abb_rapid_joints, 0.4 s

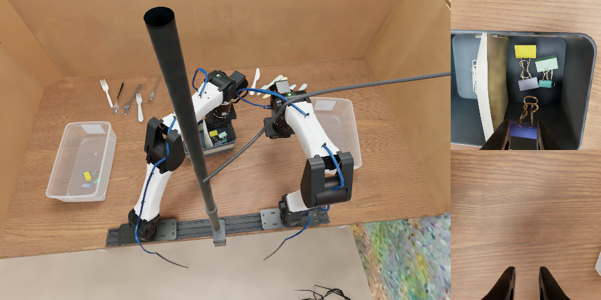R joints 5 79 66 -68 1 5, 268 -232 164, 16 0 -99, 0 -100 0, 19. L joints -43 129 127 -85 -11 -55, 346 -31 152, 14 12 -98, 20 -98 -9, 20. Camera -188 -23 965, 46 -2 -89, -9 -100 -2
T_ROB_R: MoveAbsJ [5.2,79.1,66.4,-67.7,0.5,4.7], vmax, fine, tool0;
T_ROB_R: g_MoveTo 19.2;
T_ROB_L: MoveAbsJ [-43.1,128.7,126.5,-85.1,-10.6,-54.6], vmax, fine, tool0;
T_ROB_L: g_MoveTo 20.5;

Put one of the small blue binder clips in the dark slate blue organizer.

T_ROB_R: g_MoveTo 19.4;
T_ROB_L: MoveAbsJ [-41.7,134.1,121.0,-77.9,-11.1,-52.3], vmax, fine, tool0;
T_ROB_L: g_MoveTo 16.0;
